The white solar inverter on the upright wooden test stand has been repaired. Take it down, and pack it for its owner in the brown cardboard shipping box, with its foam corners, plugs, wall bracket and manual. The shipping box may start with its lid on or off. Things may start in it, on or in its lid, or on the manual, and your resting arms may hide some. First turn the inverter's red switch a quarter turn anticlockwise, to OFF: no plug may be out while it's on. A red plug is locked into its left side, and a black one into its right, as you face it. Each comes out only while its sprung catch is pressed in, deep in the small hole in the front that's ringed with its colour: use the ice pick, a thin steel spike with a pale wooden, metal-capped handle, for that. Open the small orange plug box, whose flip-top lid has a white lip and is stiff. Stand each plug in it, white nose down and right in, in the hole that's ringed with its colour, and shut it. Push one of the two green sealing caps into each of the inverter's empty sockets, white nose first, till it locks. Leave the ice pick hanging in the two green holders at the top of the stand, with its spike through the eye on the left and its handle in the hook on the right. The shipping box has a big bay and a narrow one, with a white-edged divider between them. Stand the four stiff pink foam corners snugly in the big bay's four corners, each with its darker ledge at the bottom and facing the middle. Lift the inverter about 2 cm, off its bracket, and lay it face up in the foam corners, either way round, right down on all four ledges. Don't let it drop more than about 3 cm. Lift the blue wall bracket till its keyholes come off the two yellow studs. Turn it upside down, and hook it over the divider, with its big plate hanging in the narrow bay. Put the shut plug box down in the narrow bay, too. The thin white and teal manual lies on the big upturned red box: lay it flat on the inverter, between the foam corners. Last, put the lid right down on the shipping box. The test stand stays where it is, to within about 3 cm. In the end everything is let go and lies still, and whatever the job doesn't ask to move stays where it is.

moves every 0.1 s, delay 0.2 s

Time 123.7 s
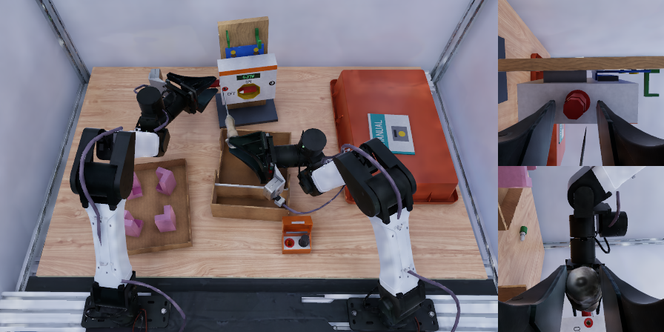C559 R489701379401493487508400498034 L476698431559500580501400499041

R500497502
R500497502
R500497502
R500497502
R500497502
R500497502
R500497502
R500497502
R498497500497501500490
R496496499495501499490
R494494499492501499490
R492494498490501499490
R494497499491501499490
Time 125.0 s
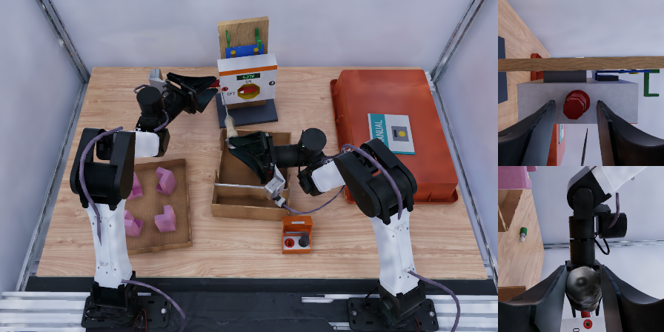C559 R489700378401493487507400499034 L476698431559500580501400499041

R496501501492501499490
R499502503494502499490
R499502503496502500490
R499501502497502500490
R499500502497501500490
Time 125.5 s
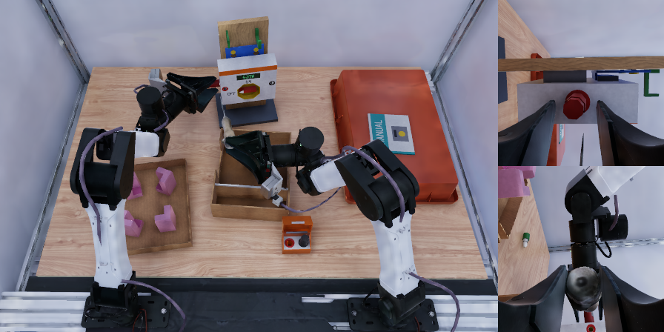C559 R487699378401493487506400505034 L476698431559500580501400499041

hold
hold
hold
hold
hold
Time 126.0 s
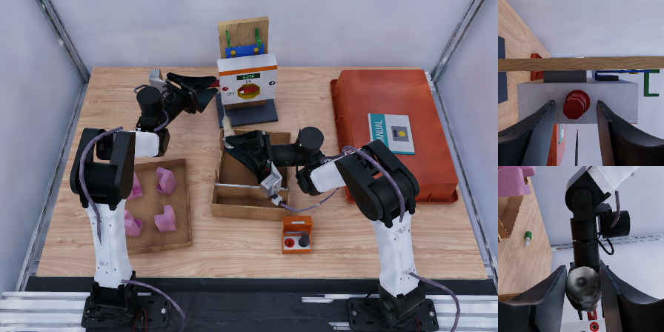C559 R487699378401493488506400507034 L476698431559500580501400499041

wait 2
R500498502
R500496504499501500490
R499497506
R499498508
R500499508
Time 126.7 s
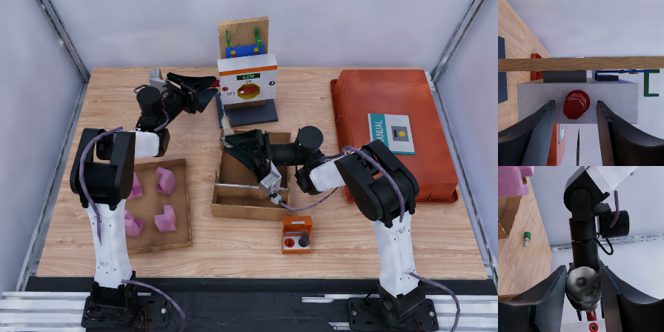C559 R487699379401493488506401508034 L476698431559500580501400499041

R501501506
R501504503
R501506502
R501506502
R501505502
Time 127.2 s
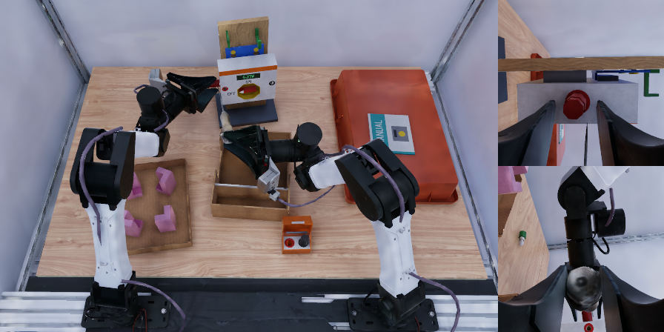C559 R486697380401492488507400507034 L476698431559500580501400499041

R501505501
R500505500
R500504500
R500504500
R500504500
R500504500
R500504500
R500504500
R500504500
R500503500
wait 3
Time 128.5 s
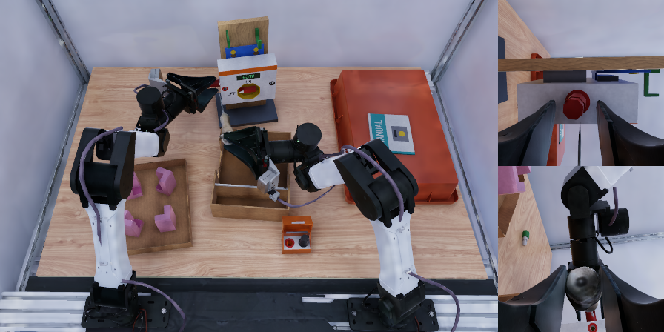C559 R486698380401493488506401508034 L476698431559500580501400499041

hold
R501500497
R501500494
R502500491
R502500490
R501500491
R498496493
R498494494
R498494494
R500494495
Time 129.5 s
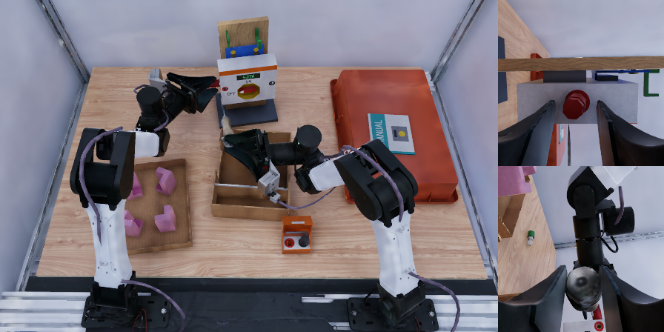C559 R486700379401493489505401510034 L476698431559500580501400499041

R501494496
R501494496
R501494495
R501495495
R501493496503499501490
R500491497503499501490
R500489498504499502490
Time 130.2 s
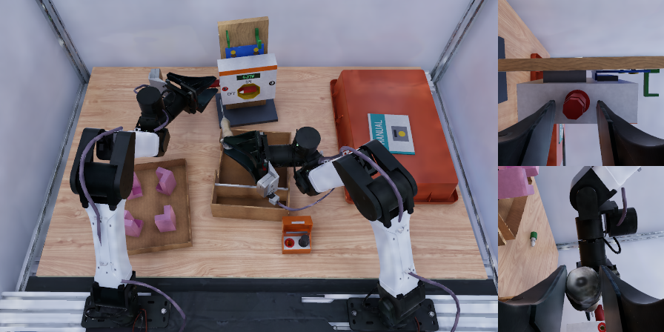C559 R486701379401494489505401512034 L476698431559500580501400499041

R500490498503500502490
R500494499
hold
hold
R500503500
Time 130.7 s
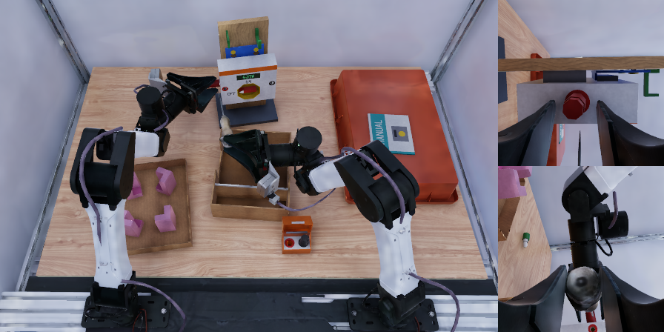C559 R486698378401492489507401508034 L476698431559500580501400499041

R500503500
R500503500
R500503500
R500503500
R500503500
R500502501
R500502501
R502501499498495499490
R505500498497490499490
R507498498496485498490
R507496498496482499490
R506499502497487499490
R504505501497491498490
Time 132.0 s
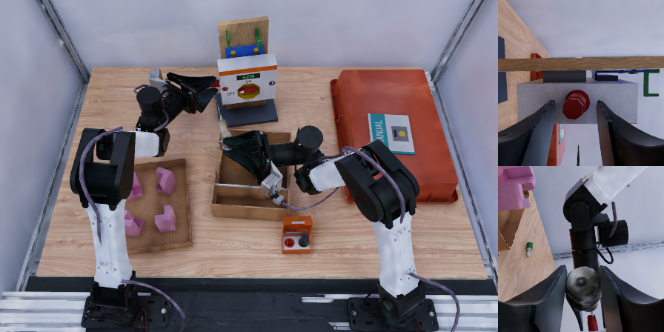C559 R486696376402492479506401510034 L476698431559500580501400499041

R502508499497494498490
R501506501499496498490
R501505504
R500506505
R501506506
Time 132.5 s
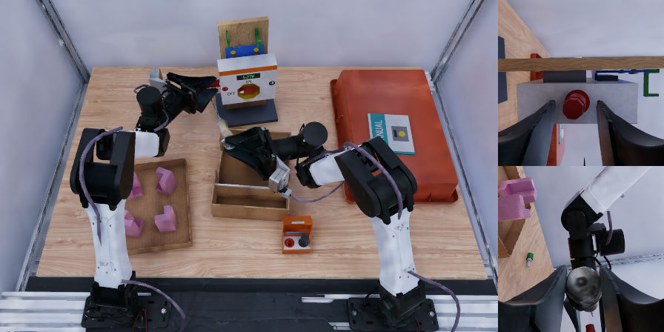C559 R488696375404492472505401512034 L476698431559500580501400499041

R501507506
R501506504
R500503502
hold
hold
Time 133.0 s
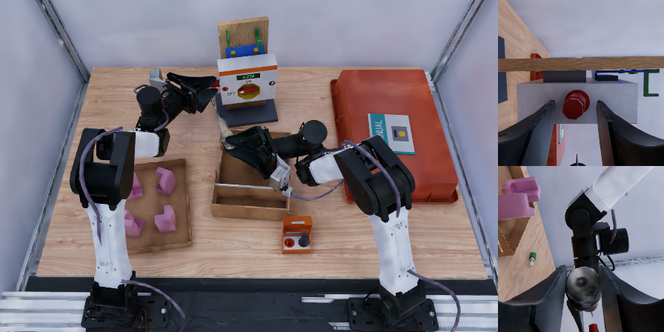C559 R488697376404493472503401513034 L476698431559500580501400499041

hold
R499498500
R500498500
R500498500
R500498500
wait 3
R497499498
R494500496
R490500493
R488501492
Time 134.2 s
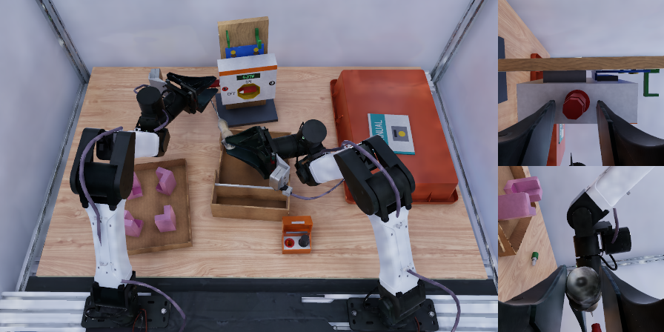C559 R488698377404494472503401513034 L476698431559500580501400499041

R487501491
R487500490
R494499496
R500498501
R503497503
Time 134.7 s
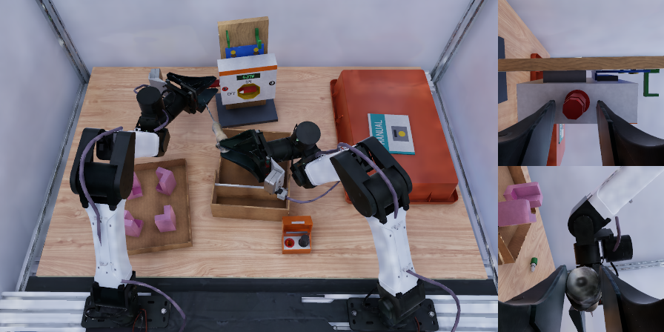C559 R484698374405494470503401512034 L476698431559500580501400499041

R504497504
R505497505
R507496508
R506496507
R504496504
R502498501
hold
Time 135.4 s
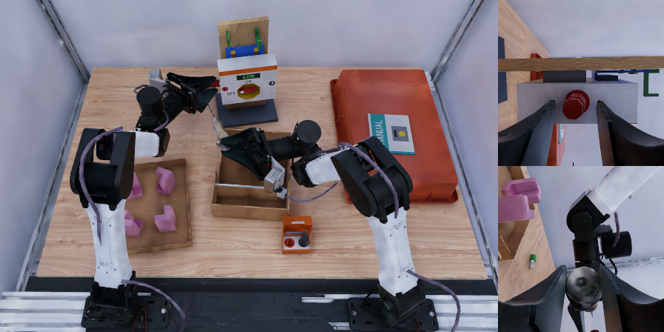C559 R485698376404493472503401511033 L476698431559500580501400499041

hold
R500499498499505500490
R499500497499510500490
R498500496499515500490
R498497494500518501490
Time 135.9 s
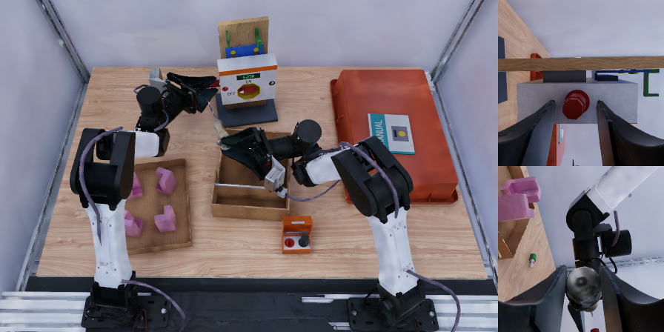C559 R485698377404493474504401513033 L476698431559500580501400499041

R499493497502514501490
R501493501502510501490
R506495506502507500490
R508498506500505500490
R510497506501504500490
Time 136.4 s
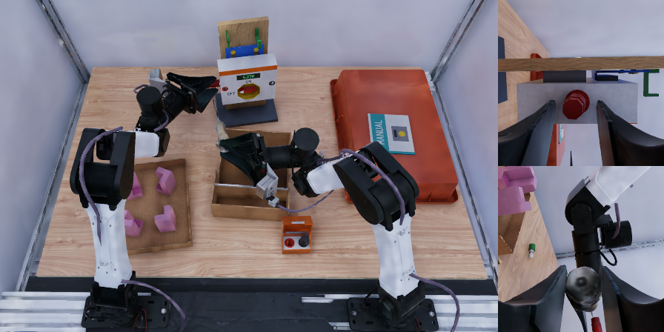C559 R484698375401493486505401513033 L476698431559500580501400499041

R511496507501503500490
R509496505
R507496502
R504496499
R502496498
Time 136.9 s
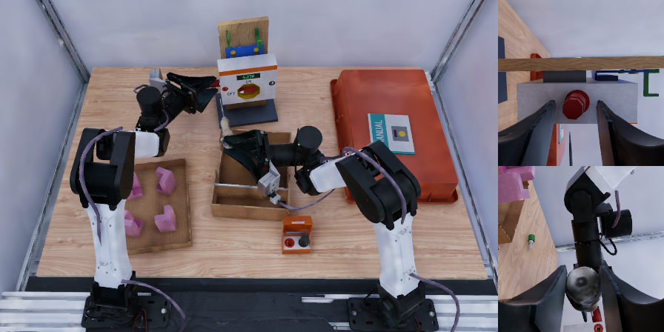C559 R486698378401493489506401513033 L476698431559500580501400499041

R502496497
R502496497
R502496497
R502496497
R502497498
R502500498
R501502499
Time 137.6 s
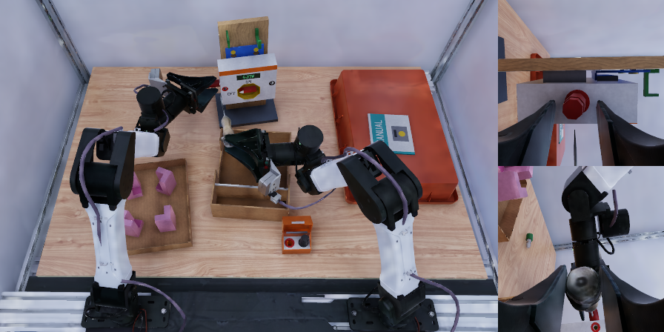C559 R487697378401493489506401511033 L476698431559500580501400499041

R501503499
hold
hold
hold
hold
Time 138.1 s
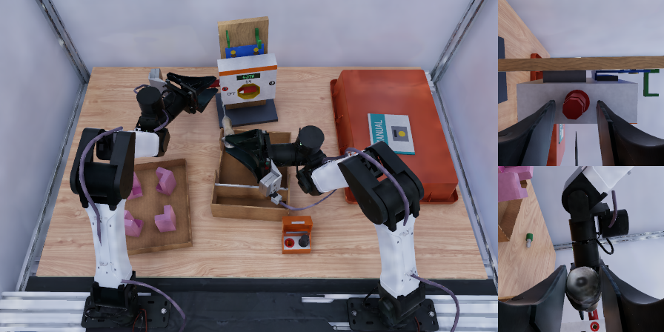C559 R487697378401493489506401512033 L476698431559500580501400499041

R497500496
R495501492
R491500487
R489499486
R489497489
R493497495
R498498502
R501498505
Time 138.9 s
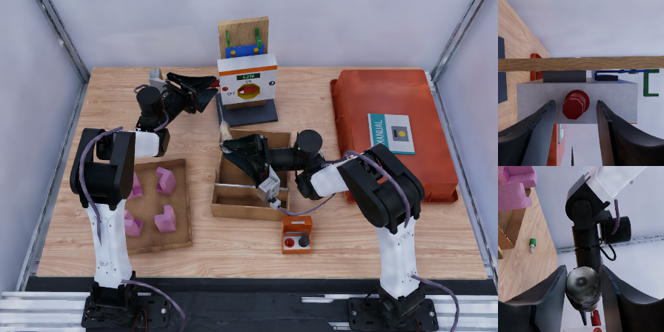C559 R485698374401494488505401512033 L476698431559500580501400499041

R502498505
R504498507
R505498509
R504498508
R502498505
R499498503
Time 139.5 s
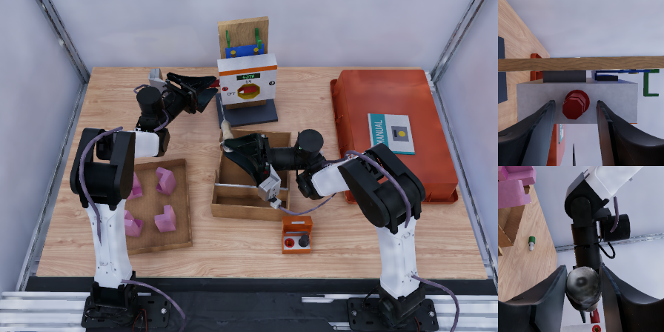C559 R487698376401494490505401512033 L476698431559500580501400499041

R498498502
R498498502
R498498502
R498498502
R498497502
R498498502
R498498502
R498499502
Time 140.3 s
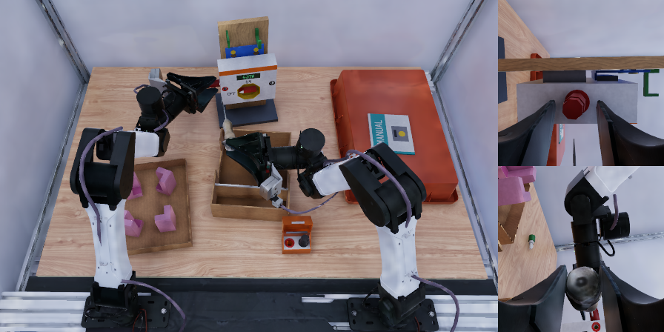C559 R487697376401494490505401512033 L476698431559500580501400499041

hold
R499502501
R499503500
R499503500
R500504499
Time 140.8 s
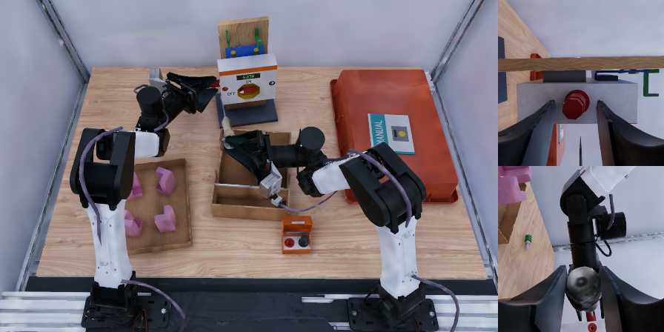C559 R487696376401493489506401511033 L476698431559500580501400499041

R501504498
R501503498
R501502498
R501502501499502500490
R502502504499504500490
R502502507498506500490
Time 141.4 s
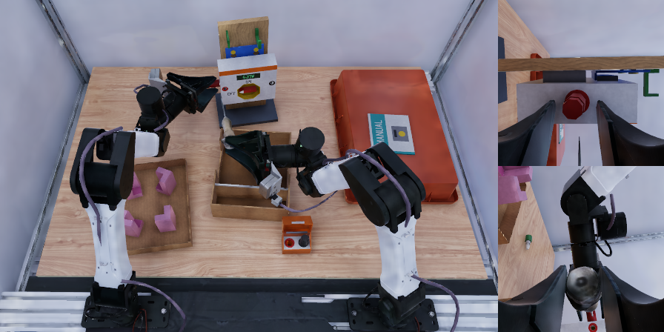C559 R487697376401493489506401511033 L476698431559500580501400499041

R502502510498508501490
R503501511498509501490
R503501512498509501490
R503502509498507500490
R502503506499505500490
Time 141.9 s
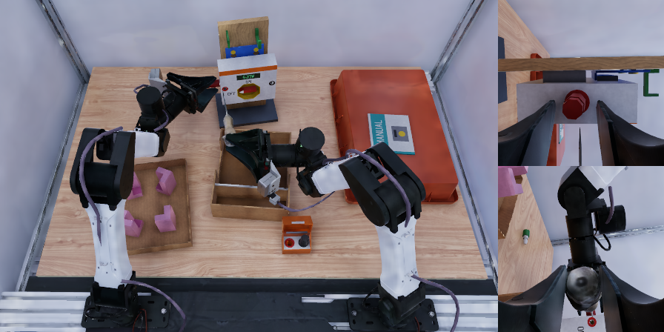C559 R487696379400492495507401511033 L476698431559500580501400499041

R502503504499504500490
R502503503499503500490
R501503502499503500490
R501503502
R501503501
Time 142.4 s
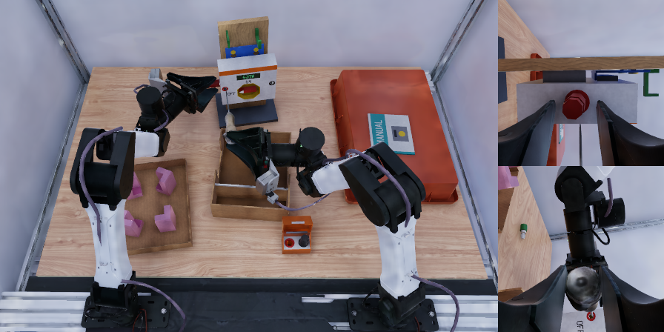C559 R488696380400492497508401511033 L476698431559500580501400499041

R501503501
R501503501
R501503500
R501503500
R501503500
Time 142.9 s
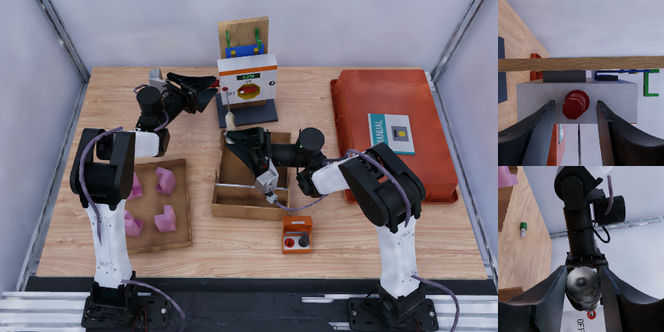C559 R488696380400491499508401512033 L476697431559500580501400499041

R501502500
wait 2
R501501497
R501501494
R501500491
R501499491
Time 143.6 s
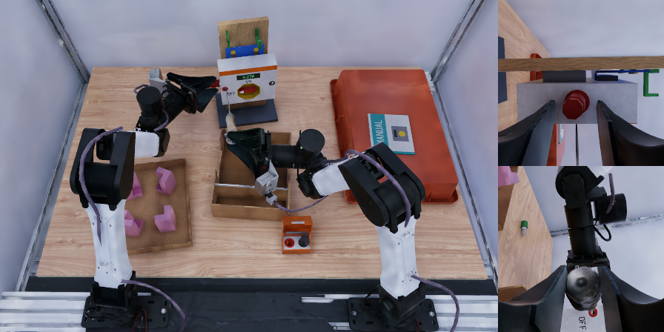C559 R488697380400491500508401511033 L476697431559500580501400499041

R498494493
R497489495
R496488495502498501490
R497488495502497501490
R496488494502497501490
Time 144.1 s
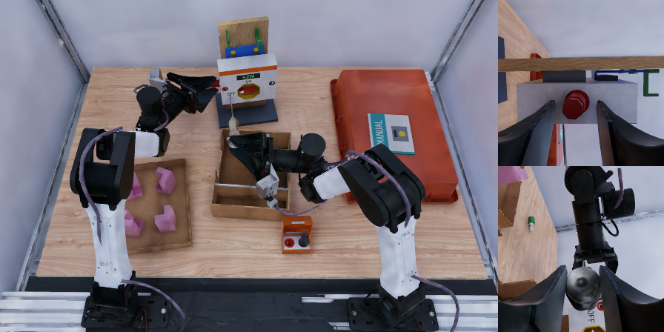C559 R489700380400493503507401514033 L476697431559500580501400499041

R496488494502497501490
R496488494502497501490
R497488494502497501490
R498488495502497501490
R499489497502498501490
R499493498
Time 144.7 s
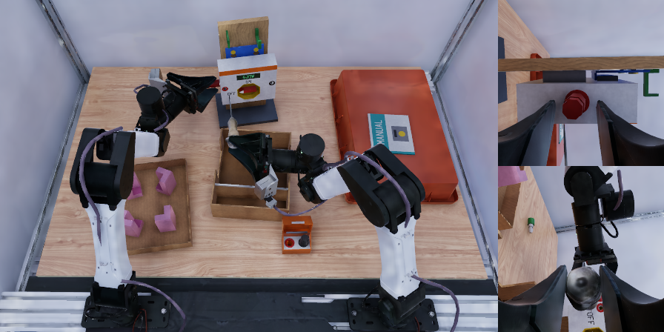C559 R489699379400492502508401513033 L476697431559500580501400499041

R499498499
hold
hold
hold
hold
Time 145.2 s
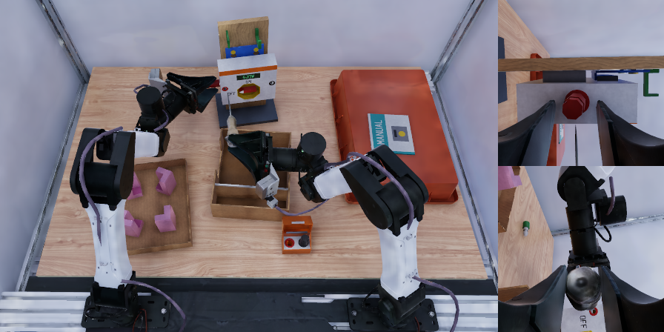C559 R489697378400492501508401512033 L476697431559500580501400499041

R500500501500498500490
R500499500
R500499500500496500490
R501500500500495500490
R501501500499494500490
R501503500499494500490
R502506502499496500490
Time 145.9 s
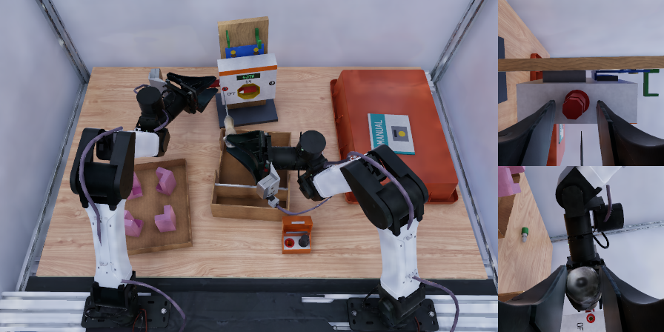C559 R487695376401491495508401511033 L476697431559500580501400499041

R503508504
R503510505
R504510505
R504509506
R503508505
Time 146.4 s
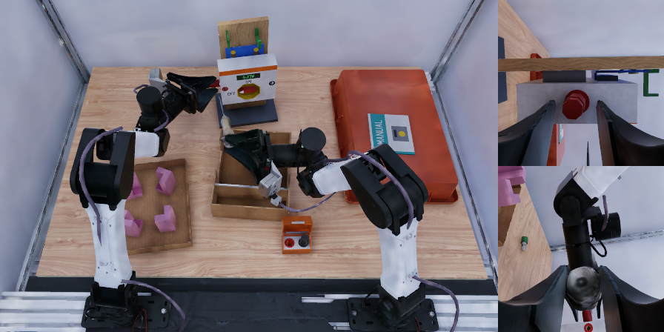C559 R487694376401491490508401512033 L476697431559500580501400499041

R502505503
hold
hold
hold
hold
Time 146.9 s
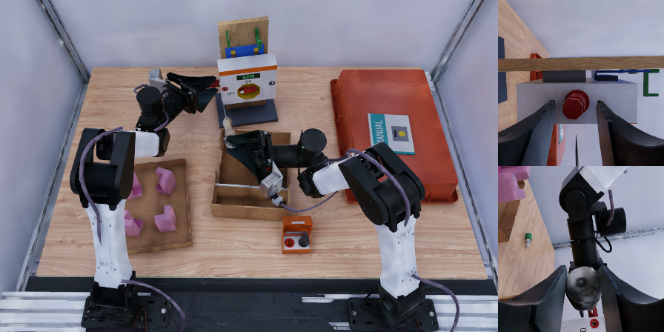C559 R488696377401491491508401513033 L476697431559500580501400499041

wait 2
R500500500499500499490
hold
R500500503498502500490
R501500506498504500490
R501499508498505500490
R501499510498506500490
R502499511498507500490
R502499512498508501490
R502498510498506501490
